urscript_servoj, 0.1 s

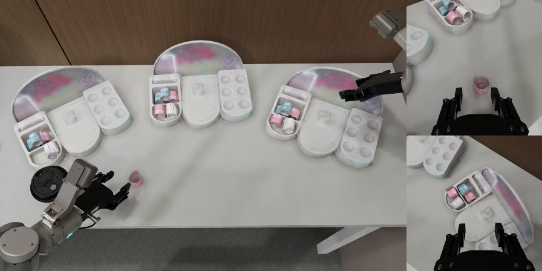R joints 96 66 -87 -79 56 56 42, 547 -349 229, 47 33 -82, 57 -82 -1, 45. L joints -82 82 124 -126 -69 -1 15, 400 183 73, 70 -46 -54, -57 -82 -4, 45. Camera 122 -23 833, 46 0 -89, -1 -100 -1
servoj([1.6774, 1.1560, -1.5248, -1.3874, 0.9850, 0.9850, 0.7325]) # right
rq_move(95) # right
servoj([-1.4385, 1.4266, 2.1675, -2.1920, -1.2109, -0.0203, 0.2647]) # left
rq_move(97) # left

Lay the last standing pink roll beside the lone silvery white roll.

rq_move(94) # right
servoj([-1.3900, 1.3844, 2.1890, -2.1937, -1.2259, -0.0947, 0.3354]) # left
rq_move(94) # left
